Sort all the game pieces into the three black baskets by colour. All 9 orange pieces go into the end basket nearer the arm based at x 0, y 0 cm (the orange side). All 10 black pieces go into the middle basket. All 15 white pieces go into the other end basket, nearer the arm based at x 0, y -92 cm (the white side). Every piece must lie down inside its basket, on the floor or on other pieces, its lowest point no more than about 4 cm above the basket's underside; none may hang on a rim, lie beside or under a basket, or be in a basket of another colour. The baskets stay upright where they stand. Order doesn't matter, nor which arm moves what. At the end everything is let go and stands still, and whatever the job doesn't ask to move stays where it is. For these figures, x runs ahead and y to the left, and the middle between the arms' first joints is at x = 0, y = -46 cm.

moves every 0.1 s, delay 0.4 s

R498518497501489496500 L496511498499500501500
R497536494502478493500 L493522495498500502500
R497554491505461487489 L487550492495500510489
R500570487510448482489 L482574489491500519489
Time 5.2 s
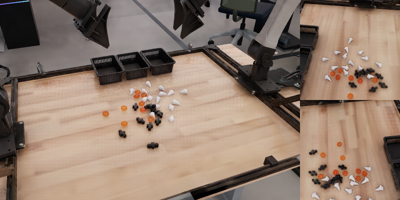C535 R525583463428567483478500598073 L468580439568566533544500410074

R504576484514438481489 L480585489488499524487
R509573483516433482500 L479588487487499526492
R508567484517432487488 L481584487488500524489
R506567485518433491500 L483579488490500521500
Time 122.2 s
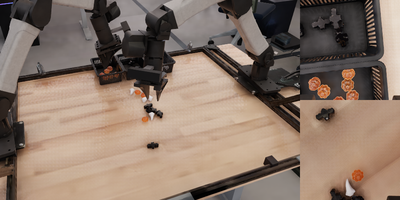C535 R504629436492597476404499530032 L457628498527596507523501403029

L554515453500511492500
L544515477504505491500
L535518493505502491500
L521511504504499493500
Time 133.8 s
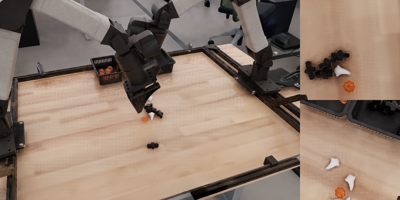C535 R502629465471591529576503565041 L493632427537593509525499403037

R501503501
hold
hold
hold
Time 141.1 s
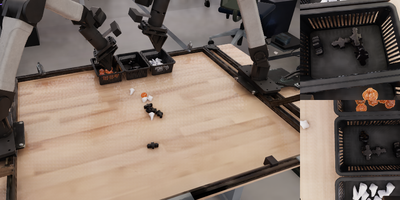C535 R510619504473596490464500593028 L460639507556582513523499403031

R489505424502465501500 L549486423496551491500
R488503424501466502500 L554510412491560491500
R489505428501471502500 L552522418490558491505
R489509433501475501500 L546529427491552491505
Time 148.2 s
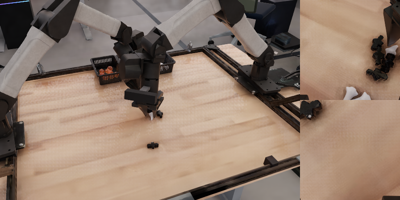C535 R502645434493597477404500530021 L497644464556568452435500424029

R500499501501500501492 L499500499500500500483
hold
hold
hold
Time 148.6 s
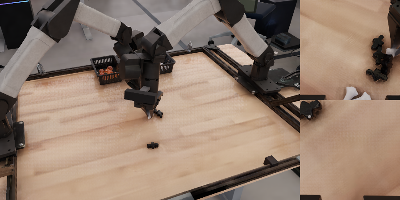C535 R502645434493597477405500530009 L497644465556567452435500424018

hold
hold
hold
hold
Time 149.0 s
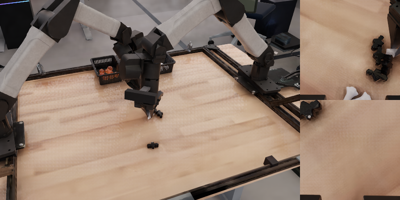C535 R502645434493597477405500530009 L497644465557567452435500424018

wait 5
R500479500499499501492 L500479501501500499490
R499459499499499502492 L501459503502500498490
R501436505498501502492 L495437507502496499490
R498416508498504503492 L494417513502492498490
R503420530498510503492 L484417531504480496490
R512435552499515500492 L471429546505469495490
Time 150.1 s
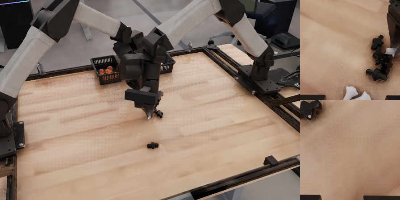C535 R503645434493597477404500530009 L496644464556568452435500424018

R517461576499521499492 L454452559503457497490
R514481585499525499492 L448471567502451499490
R512491584498527500492 L452481570503450499490
R506491579498528502492 L457481570505452498490
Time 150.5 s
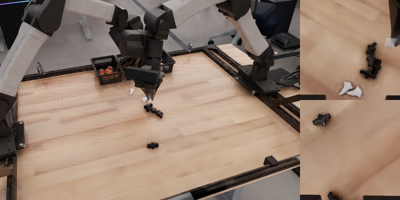C535 R503625437489596476405498532009 L491628467557572459443499418018

R503486576498528505492 L470504561504459497490
R502483577498529507492 L480527551503466497490
R505483577498528506492 L494538536503479496490
R507484577498527505492 L504540526503489495490
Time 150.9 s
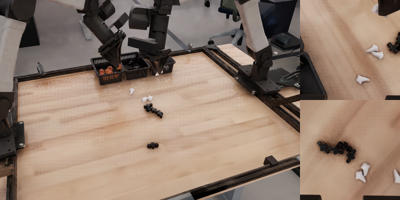C535 R510619465488597480418501557009 L470623484564577490489497401018

R505502574498524503492 L510529521504496494490
R504520571498521501492 L512517518505498493490
R500542552498516501492 L512503517505500493514
R496560536498512500492 L511497516505500493512
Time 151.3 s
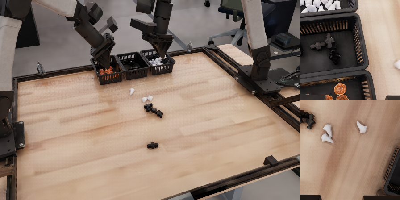C535 R514616491480597484440500580009 L460633495560580511522497402018

R492563518498506501492 L510493513503501493512
R487554508499502502492 L509490510502501494500
R483534506500501505492 L509469510503502493500
R481520506500501507492 L510447512505502492500
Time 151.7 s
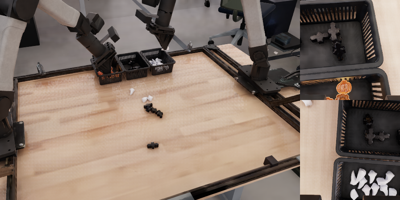C535 R518622514476597490461500592009 L460641497559579514525499403026

R484511505500501506514 L513427505505499493500
R488508503499501504513 L517409499506497492500
R492505501499500502512 L530422477505487493500
R494502500 L542445455503479494500
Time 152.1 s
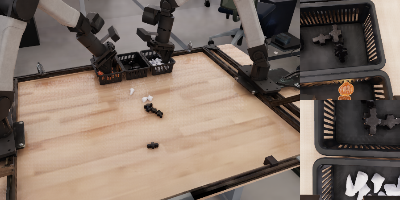C535 R519638516479597489464503593009 L461641497559579515525499403029

R494483501499500502500 L550475436499469496505
R493463503499500504500 L551493432496460496505
R494442502499498505500 L549501441496450498506
R493424500500494506500 L548500449497443498500
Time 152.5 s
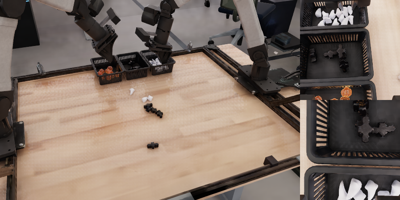C535 R517639517475596491464500593021 L464621494559577523533504406029

R483434480498486506506 L548494452499440496505
R476455461496478503506 L547497450498439496500
R468482442494470501510 L543499445497441496505
R463498430493464500506 L538501441495443497500
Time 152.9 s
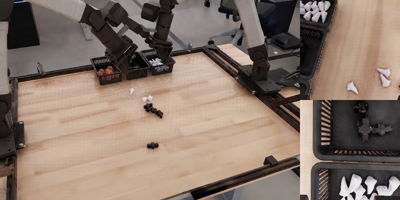C535 R516632517476596490463500593020 L480622466545582536559503419035

R459507431493463500510 L533506441494449498500
R457507436493463502506 L529510442494455498500
R459514445494468503508 L515520459494466500500
R462522452494472503500 L505527474495475501500
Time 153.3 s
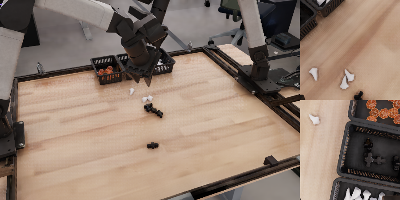C535 R507616506471594484445496583030 L499622446522581554591503459040

R475532466496482501500 L495521489496484502500
R484537478497490500500 L497510500497489500500
R491526490498495500500 L502500501497493498500
R491514496498498502500 L507496501497496496500
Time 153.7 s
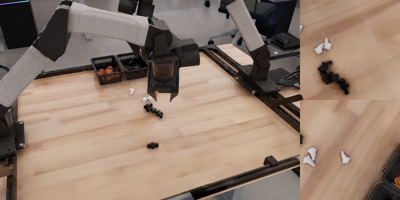C535 R492620486477593471419498559039 L512626428504582557600499494041

R491507498498498502500 L509497501496497496500
R492506498498499502500 L508499500496498496500
R494506498 L507501499496499497500
R495506498 L504503497496500498500
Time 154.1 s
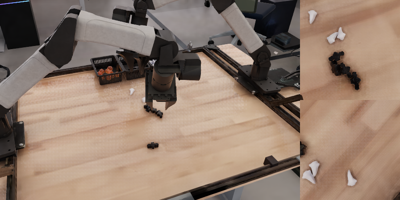C535 R489628479482593467413501549040 L509631426495582557600503504041

R496507499 L504502496497500498500
R498506499 L504502497
R498503500 L504501498
L503501499
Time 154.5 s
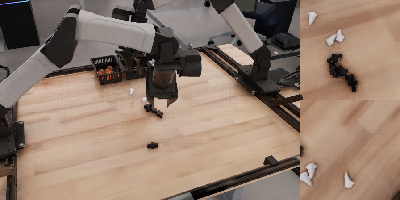C535 R488628479480592466413499549040 L510630427496583556600501506041

R498497500
R498497500
R499497500
R498497501
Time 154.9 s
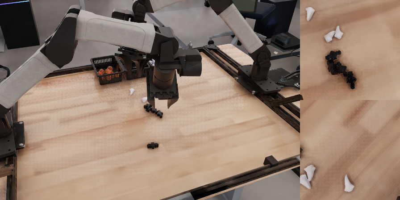C535 R487631478481592465412500548040 L511630426497584554600500506041

R499497501
R499497500
R499498500
R499498500
R499498501
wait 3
R496497495500500501500 L499499508
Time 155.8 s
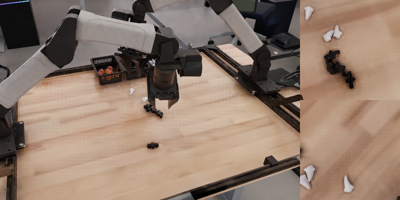C535 R487630478481592465412500548040 L511630426497584554600500506041

R492496491 L498499514500501501500
R490502488 L498504520
R492512486 L498508524
R502532487500500496500 L497523520
R507546490500501494500 L496537513499503502500
R507544495500501495500 L495537505499503503500
R506539498501502496500 L500529501499503501500
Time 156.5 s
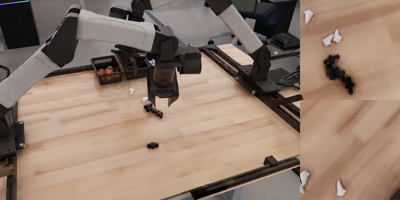C535 R483628477477591465412496548040 L511630430497584554600499507041

R503529499 L503520499
R502521499 L502516498
R502517500 L499514497
R503517501500500498500 L498513496500502501500
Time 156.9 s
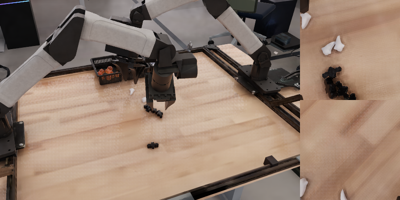C535 R484637474480591464412499547040 L510639435495584554600501508041

R505516501 L496511496
R507515500500500497500 L495509496500502503500
R507513500500500497500 L496507496500502503500
R507511500 L496506496500502503500
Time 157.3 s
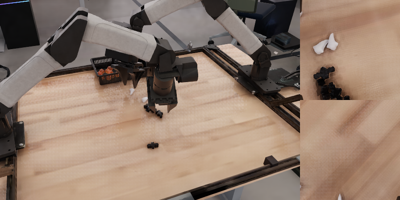C535 R483640474479591464412498547040 L512642436498584554600498507041

R507511500 L496506496500502502500
R507510500 L496504497
R505507500 L496503498
R502504500
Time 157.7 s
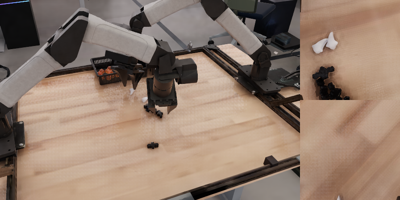C535 R483642474479591464412498547040 L512643436498584554600498507041

L501497501
L501497501
L500497501
L500497500
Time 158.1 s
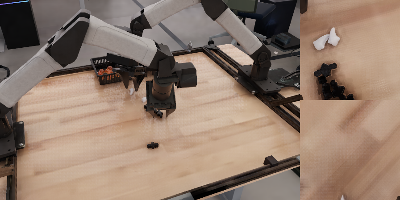C535 R484644474481591464412500547040 L510646434496584554600500506041

L500497501
L501496501
L501496501
L501496501
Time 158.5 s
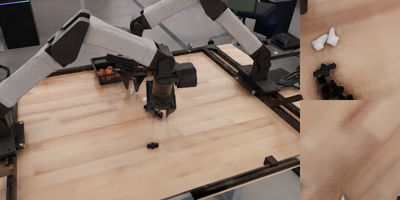C535 R485645474481591464412500547040 L510646434497584554600500505041

L501496501
R500499500500500500460 L501496500500500500460
R500499500500500500460 L501496500500500500460
R500499500500500500473 L501496500500500500473
R500499500500500500486 L501496500500500499487
R500499500500500500486 L501497500500500499487
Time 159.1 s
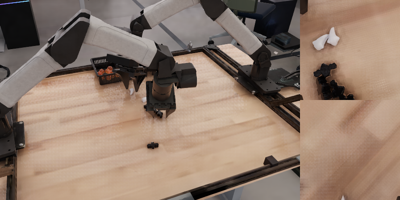C535 R485645474481591464412500547034 L510646434497584554600501505034

R500499500500500500486 L501497500500500499487
L501497500
L501497501
L501497501
L501497500
L501498500
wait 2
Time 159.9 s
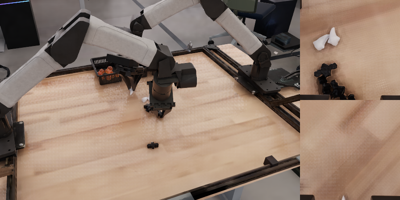C535 R485645474481591464412500547015 L510646434496584554600501505014

hold
hold
R498483501500500502490
R497466502500500503490 L500501500
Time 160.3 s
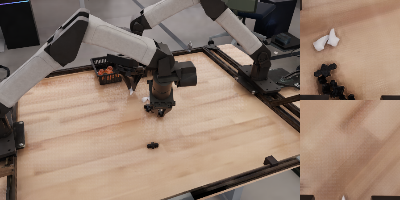C535 R485645474481591464412500547015 L510645434497584554600500505014

R500447506500500503490 L502480499500499499490
R502430511500499504490 L503458498500499497490
R514423523496506504490 L499440505501503498490
R525421536492514503490 L493430511501506499490
R529439556488522507490 L482445534502515501490
R529460569487526511490 L474467554503523502490
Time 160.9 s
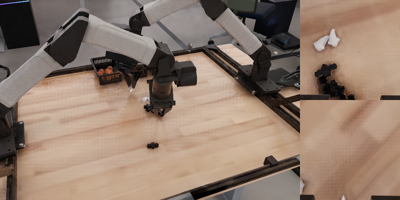C535 R484640474482592464412501547015 L511643435497584554600500505014

R529481573486529513490 L467488574504532504490
R522489573486530516490 L472500582506539503490
R516489571488529520490 L483500581507547500490
R512484570490528523490 L492495577509553497490
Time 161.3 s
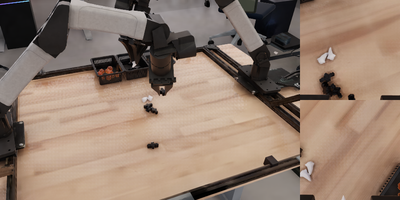C535 R490619487471588461419500559015 L510622439506583556600494497014

R506505560492524521490 L499490578510556494490
R501528550494520518490 L502489580510558493490
R495539530497511513490 L496496576507556494490
R490541514499504510490 L488504571504554497490
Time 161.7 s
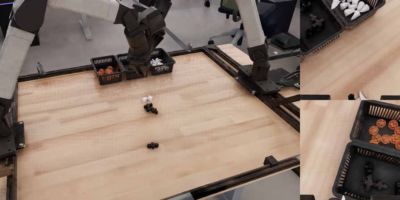C535 R503621513452580463444505583015 L494621466518582554595501468014

R486530506501500508490 L491528560502548498490
R488521503501500507490 L494553545500543500490
R490509503502500506514 L498575517496531502490
R493503502501500505512 L505582498494522503490
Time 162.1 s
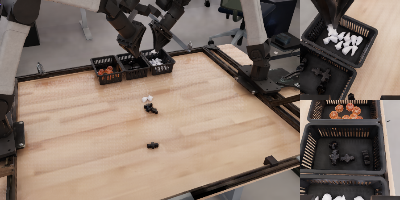C535 R508631529436571471464505593015 L487615494546576546571500429014

R497499500500500503512 L509566489494514501490
R499497498 L510548492497509499490
R499476499501500502500 L509532495498506499514
R498454502502500504500 L507524497499504499512
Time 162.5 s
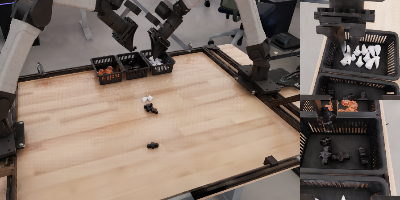C535 R505638530433568471463503593022 L482624514559573533545503411014

R505435499503504502500 L506521495497503500512
R510419497505508501500 L504520494496502500500
R529437477505517496505 L503495493497502500500
R547465458504525490505 L503470495499502499500
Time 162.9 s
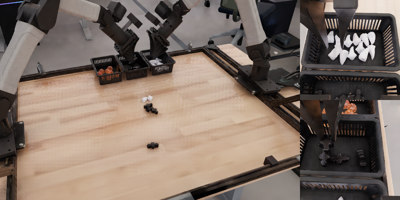C535 R505638530432568471463503593026 L483633513562574527538502407022

R565497440500533483509 L505451484498506500500
R572514439497540479506 L508435474499510501500
R565513452498540482507 L512451442497521505500
R558507462499539485500 L515478412494530510500
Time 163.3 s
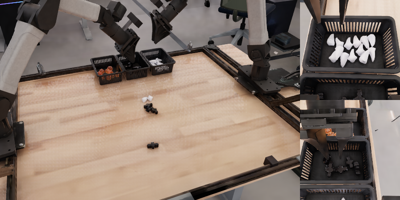C535 R508617527429567480470497595029 L483633513562574527537502407025

R543504474500531490500 L516510394491539516505
R532505480500524493500 L514533389490544521505
R522506492500517495500 L509541396493546524505
R516505499501512497500 L504539402497545524500
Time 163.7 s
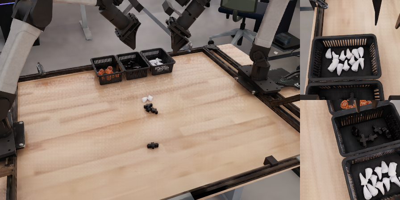C535 R528618504440580497497502600037 L486614507564573524528507404025

R511502503501508499500 L505539409499541521500
R508501503501505500500 L506540413501537518500
R507500501501503500500 L504546433500526515500
R507501501 L503548453500516512500
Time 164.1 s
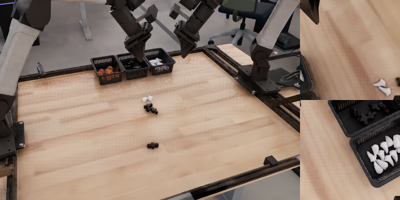C535 R536619496446584507516502599038 L496615475556583495483506402031

R506500501 L499538478500507508500
R504501500 L496532497500501506500
R502501500 L495526504499499505500
L497523503499499504500
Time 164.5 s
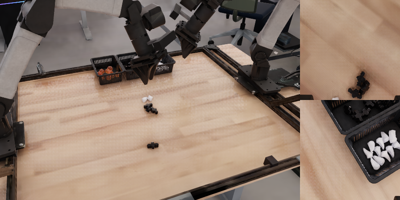C535 R537619497446584510520501598038 L501622448540589479447504415031

L497522502498500504500
L496523501498500505500
L495521500498500505500
L496514499498500503500
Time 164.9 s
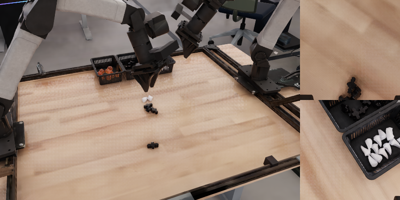C535 R538619497447584511521501598038 L501625444537591479443504418031

L498504499
L501498500
L502496500
L502496500
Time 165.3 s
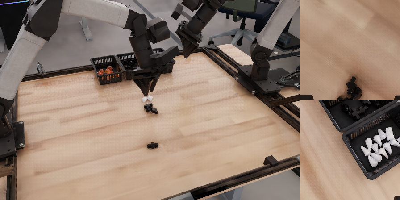C535 R538619497447584511521501598038 L501630445533592478443500418031

L502497500
L502497500
L502497500
L502497500
L502497499
L501497500
L501497500
L506496497503498503500
L511496493505496507500
L516503491508494510500
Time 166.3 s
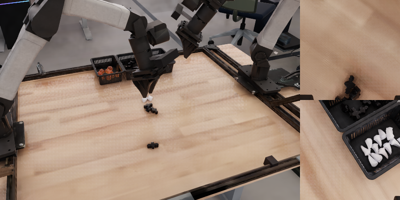C535 R538619497447584511521501598038 L500631445533592477443499418031

L514516484508493515500
L504537484505494517500
L496550490503494516500
L489541497502494513500
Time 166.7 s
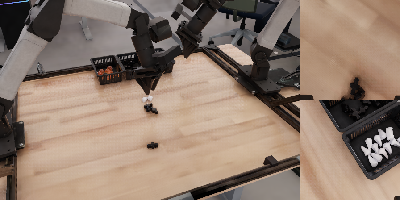C535 R538619497447584511521501598038 L504628445534592481444503417031

L488525502502495509500
L492510502502496505500
L494505501501497504500
L494505501501497504500
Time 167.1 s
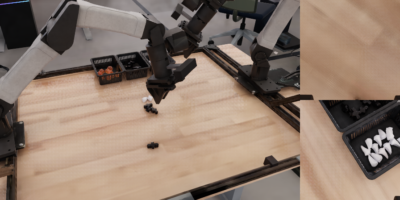C535 R538619497447584511521501598038 L510636440526595486445502417031

L494505500501497503500
L494505500501497503500
L495505499500498503500
L495505499
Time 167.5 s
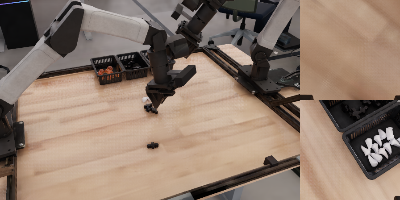C535 R538619497447584511521501598038 L509639440523596487446501416031

L496505498
L497505498
L497505499
L498504499
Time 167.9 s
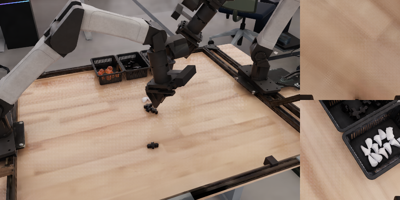C535 R538619497447584511521501598038 L509639441522597489449502414031

L499502499
hold
hold
hold
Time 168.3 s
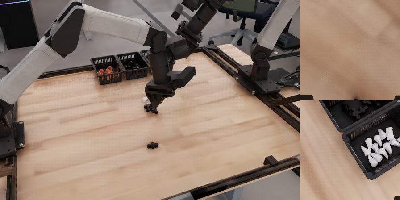C535 R538619497447584511521501598038 L508640441521597489449501414031

L500504500
L500509500
L501512500
L504512501
L506509502501501497500
L507506502501501497500
L508502502501501496500
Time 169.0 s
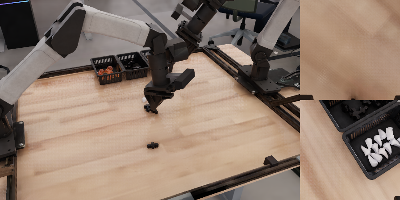C535 R538619497447584511521501598038 L507642440519597488449499414031

L509499503501501496500
L508499503501501496500
L507498502501501497500
L507498502501501497500
